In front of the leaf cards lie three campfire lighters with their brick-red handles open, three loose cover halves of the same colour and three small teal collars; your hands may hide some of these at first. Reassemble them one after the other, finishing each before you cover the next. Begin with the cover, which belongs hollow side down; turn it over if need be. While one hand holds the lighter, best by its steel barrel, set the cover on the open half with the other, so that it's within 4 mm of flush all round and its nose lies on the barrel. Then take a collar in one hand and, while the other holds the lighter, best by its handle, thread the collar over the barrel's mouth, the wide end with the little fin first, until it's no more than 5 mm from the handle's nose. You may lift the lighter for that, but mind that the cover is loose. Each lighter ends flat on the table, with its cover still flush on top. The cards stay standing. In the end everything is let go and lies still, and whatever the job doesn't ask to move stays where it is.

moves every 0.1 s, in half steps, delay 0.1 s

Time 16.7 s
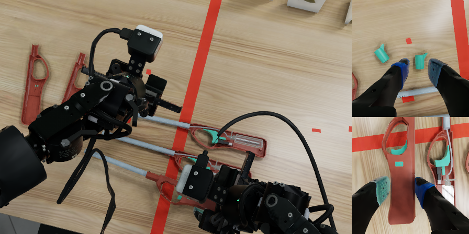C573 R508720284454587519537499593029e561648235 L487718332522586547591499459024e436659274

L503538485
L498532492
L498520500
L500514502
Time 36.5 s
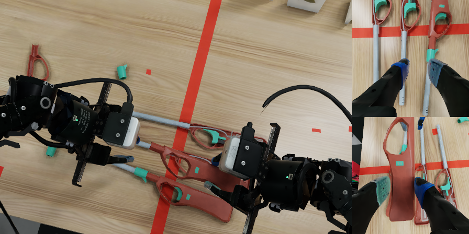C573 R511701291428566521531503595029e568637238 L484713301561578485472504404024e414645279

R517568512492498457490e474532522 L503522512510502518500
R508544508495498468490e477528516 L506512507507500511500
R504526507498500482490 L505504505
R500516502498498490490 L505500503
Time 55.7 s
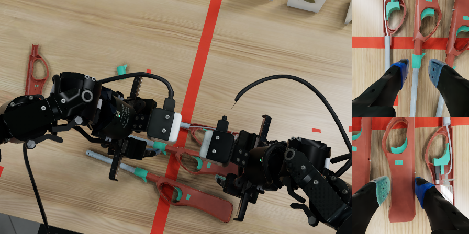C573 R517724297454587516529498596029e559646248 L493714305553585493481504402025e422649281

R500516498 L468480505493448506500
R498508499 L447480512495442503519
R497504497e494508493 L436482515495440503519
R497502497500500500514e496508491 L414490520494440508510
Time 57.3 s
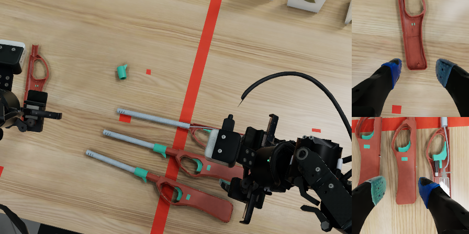C573 R519714295453587515529499596039e563643244 L436716321505593535599499489043e404644264

R511478502 L499510502498484500500e516522490
R504488501e509484504 L500506498500492500500
R505494503e507488504 L501504496
R504500501 L501502498
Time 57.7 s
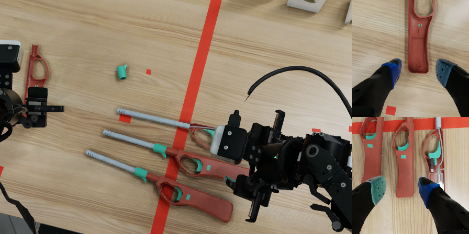C573 R520711296454587516529498596039e565640243 L436717322503594535600499495043e406647263

hold
hold
L503518497
L503536493
L501538494
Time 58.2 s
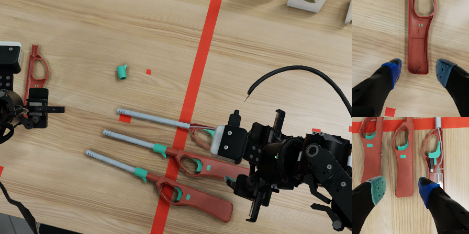C573 R520711296454587516529498596039e565640243 L436720322502593536600499497043e407648263

L501532494
L500520500
L502514500
L502508500
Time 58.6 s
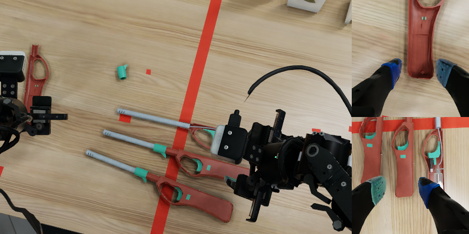C573 R520711296454587516529498596039e565640243 L435725321502594534600499497043e409650263

hold
L502500501500504500475
L502500501500504500475
L500500500500502500486
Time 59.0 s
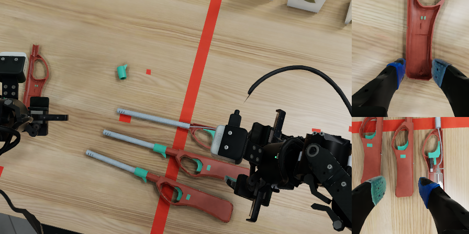C573 R520711296454587516529498596039e565640243 L436726321502594535600499496030e409650263

L500500500500500500488
L500500500500500500488
L500500500500500500489
R500494498501502506506 L500478498501502496490
R499490496501504512506 L498456499504504493490
R499476494502506526500 L507442496517516476490e458468462
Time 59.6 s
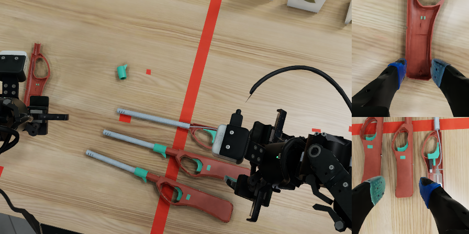C573 R520710296451585517531498595043e566639242 L436722321505593536600497494030e407648261

R491466490504508536500 L524442488523528460490e455462449
R493448489506510542500 L536436471524532453490
R486436485505508546500 L545426465526532453490
R481426480505508548500 L561416455528532452490
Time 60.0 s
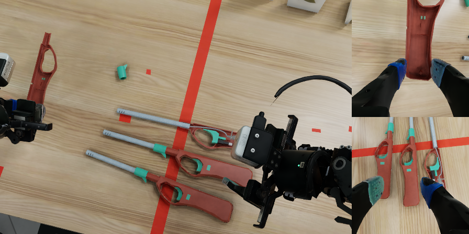C573 R518699294428565524536505593044e569635237 L443709317542578547590469470030e399640254

R475424473503508549500 L570414447526532453490
R471416474503508549500 L579410441524532453490e486470464
R468416470503506549500 L580410438525532455490e492482467
R465414473505506550500 L586408439526530453490
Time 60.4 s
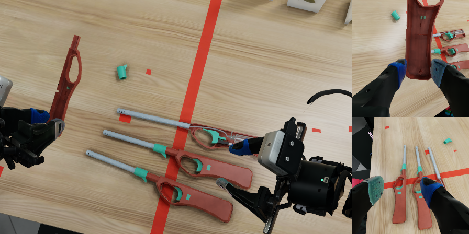C573 R513682290412536531538513592044e571630233 L458691306574550546567452444030e395633248

R465416475503506549500 L590410436524528451490
R464418480503506549500 L588410438523528449490
R463420484504506551500 L589410440525530449490
R460428489504506551500 L582420446526532451490
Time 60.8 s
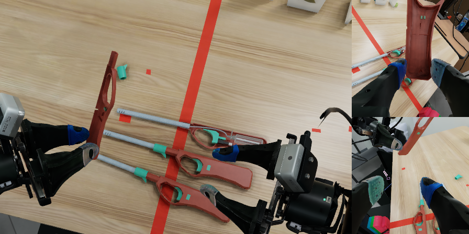C573 R506665286406503535535524591044e572630230 L476674293594515532535446423030e397636245

R459436491504506551500 L576424456527530449490e531552511
R462450496502506545500 L562438467526528451490e524542552
R469464501503506538500 L553452471524530453490
R478478503502504528500 L537470483520526463490
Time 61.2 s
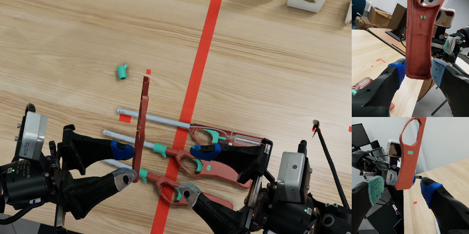C573 R500655285411477538530531590044e570633230 L488662285597480513503454411030e402644248

R482490502501500520500 L525484492516520472490
R488496503501500512500 L514492497512512483490
R492498502500502508500 L508494500506506490490
R496500501 L504498501503504495490
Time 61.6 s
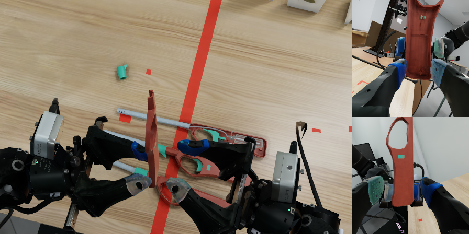C573 R497653286415465539527534590044e568638231 L492658283593463499484465408030e406647261

Le503498514
hold
hold
hold
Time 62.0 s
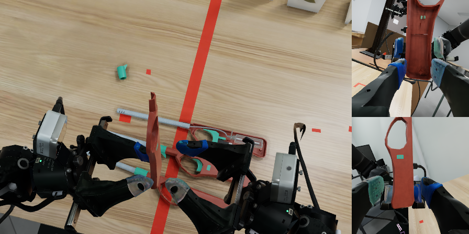C573 R497653286416464539527535590044e567638231 L493658283592461496481465408030e406647263

hold
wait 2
R493492504504500501500
R486482509508502500500
R484480510506502501500
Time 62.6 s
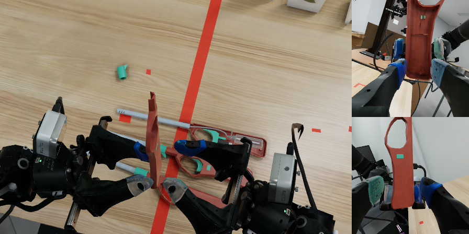C573 R496652286416463540528534590044e567639231 L493658283592461496481465408030e406647263

R484480510506502501500 Le497488521
R487486507 Le496484528
R489488507
R495492503
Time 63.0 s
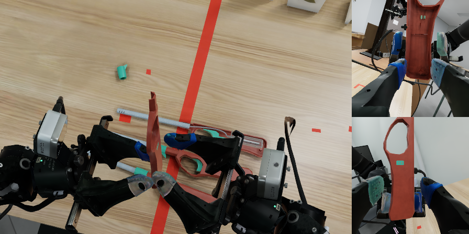C573 R493650288416462540529532590044e566640232 L493658283592461496481466408030e406646266

R497492503
R499494502500500500473
R500496502500500500473
R500496500502500500484
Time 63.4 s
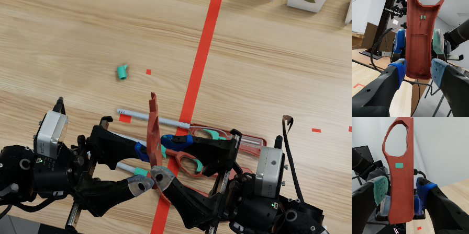C573 R493650288416462540529532590029e566640232 L493658283592461496481466408030e406646266

R500496502502500500489
R500496502502500500489
R500496500502500500489
L500500498498498500515
